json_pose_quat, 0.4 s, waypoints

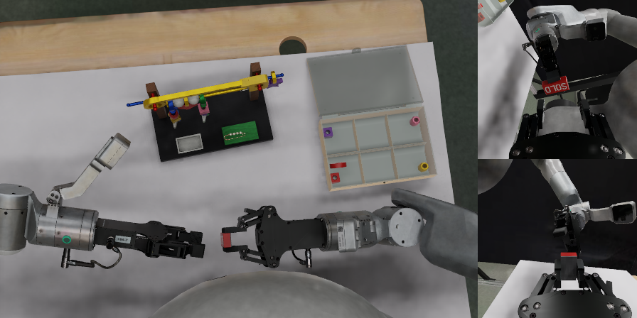R 202 13 209, -1 97 24, 99 -2 12, 19. L 200 72 223, -20 -96 -17, -38 -8 92, 46. Camera 133 11 1190, 19 -2 -98, -8 -100 0
{"right": {"position": [0.202, 0.013, 0.209], "rotation": [0.524, -0.405, -0.463, -0.590], "gripper": 0.019}, "left": {"position": [0.200, 0.072, 0.223], "rotation": [0.642, 0.734, -0.216, 0.051], "gripper": 0.046}}

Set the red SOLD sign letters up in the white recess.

{"right": {"position": [0.196, 0.015, 0.216], "rotation": [0.500, -0.373, -0.495, -0.605], "gripper": 0.000}, "left": {"position": [0.198, 0.072, 0.225], "rotation": [0.643, 0.745, -0.176, 0.017]}}
